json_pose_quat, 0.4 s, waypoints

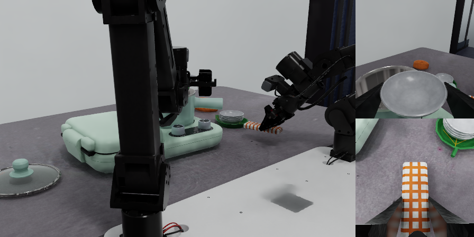R 207 -251 46, 62 16 -77, 26 -97 1, 33. L 286 -11 194, 70 -72 -3, -72 -70 1, 78. Camera -440 593 361, 75 -61 -27, -63 -78 0
{"right": {"position": [0.207, -0.251, 0.046], "rotation": [0.039, -0.932, -0.124, -0.339], "gripper": 0.033}, "left": {"position": [0.286, -0.011, 0.194], "rotation": [0.274, 0.661, -0.278, 0.641], "gripper": 0.078}}

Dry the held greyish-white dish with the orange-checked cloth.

{"right": {"position": [0.205, -0.229, 0.094], "rotation": [0.050, -0.931, -0.164, -0.322], "gripper": 0.021}, "left": {"rotation": [0.152, 0.601, -0.395, 0.679], "gripper": 0.065}}
